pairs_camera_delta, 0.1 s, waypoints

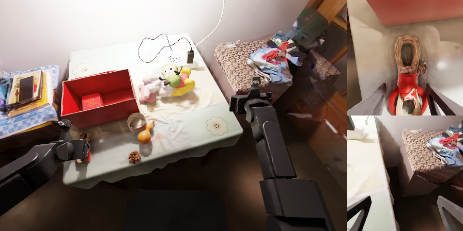R 295 -77 640, 10 -46 88, 99 -6 -14, 99. L -365 129 605, -6 11 99, 99 -11 7, 58. Base. Camera 621, 1 -50 -86

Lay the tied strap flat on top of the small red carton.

R: position x=+0 y=+1 z=+1 rotation rx=+0.1 ry=+0.0 rz=+0.1 | L: position x=+0 y=+3 z=+8 rotation rx=+1.1 ry=-0.1 rz=-0.1 grip=+1 | base forward=+0 left=+0 turn_left=+0.0
